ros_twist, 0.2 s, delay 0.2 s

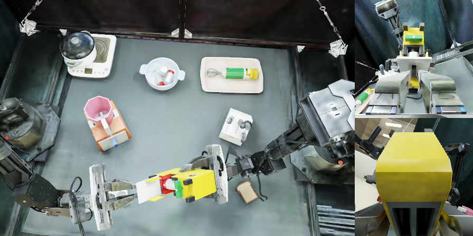R -154 -44 168, -34 91 24, 88 22 42, 48. L -186 62 181, 17 -98 11, -89 -20 -40, 7. Camera -305 -25 877, 41 1 -91, 7 -100 2

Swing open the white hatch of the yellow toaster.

right_twist: {linear: {x: 0.000, y: 0.000, z: 0.000}, angular: {x: 0.00, y: 0.00, z: 0.00}}
right_gripper: {position: 0.004}
left_twist: {linear: {x: 0.007, y: 0.006, z: -0.028}, angular: {x: -0.31, y: -0.04, z: -0.17}}
left_gripper: {position: 0.004}
